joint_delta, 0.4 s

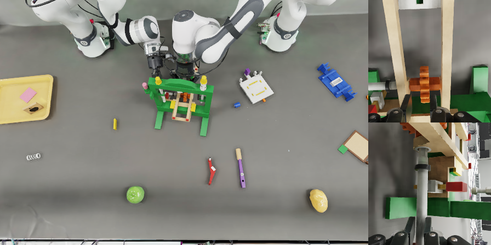R joints 45 26 26 -145 -112 109 80, 317 -127 62, 90 11 -41, 42 -7 90, 12. L joints -23 23 -38 -120 41 139 100, 332 8 130, 24 -3 -97, 17 99 2, 22. Camera 827 39 1061, -32 -4 -95, 0 100 -4

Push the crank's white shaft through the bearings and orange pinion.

R500500500500500500500488 L507489494494477496511501
